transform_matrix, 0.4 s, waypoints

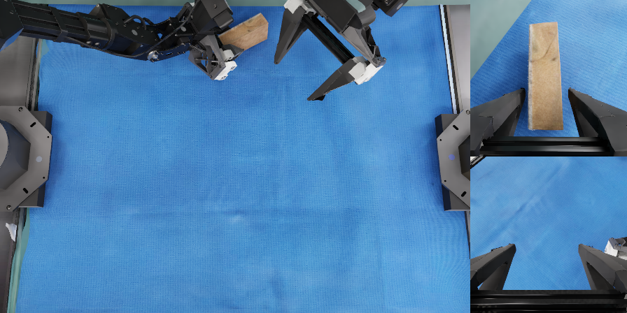R 82 -72 242, -49 57 -65, 76 65 0, 68. L 246 24 35, 36 -66 -66, -88 -48 0, 46. Camera -164 16 811, 21 0 -98, 1 -100 0
right matrix: -0.423 0.760 -0.493 0.082 0.498 0.650 0.574 -0.072 0.757 -0.002 -0.653 0.242; gripper: 0.068
left matrix: 0.320 -0.875 0.363 0.246 -0.574 -0.484 -0.660 0.024 0.754 0.003 -0.657 0.035; gripper: 0.046

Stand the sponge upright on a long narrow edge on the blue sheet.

left matrix: 0.320 -0.875 0.363 0.227 -0.575 -0.484 -0.659 0.055 0.753 0.002 -0.658 0.055; gripper: 0.068
